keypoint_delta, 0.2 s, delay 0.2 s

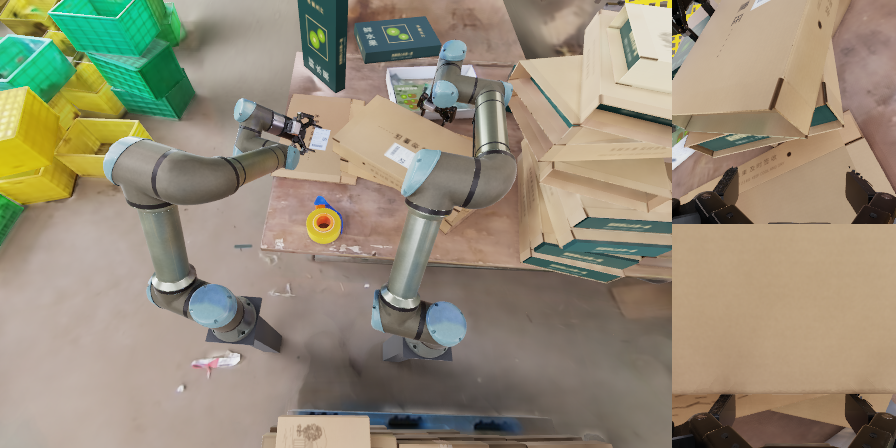R 391 865 927, 9 99 11, -79 0 61, 88. L -71 880 839, 74 64 21, -27 56 -78, 87. Camera 1363, 0 88 47, 100 0 0

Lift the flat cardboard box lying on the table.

R501472503497500503504500497 L498498463495505524496490512
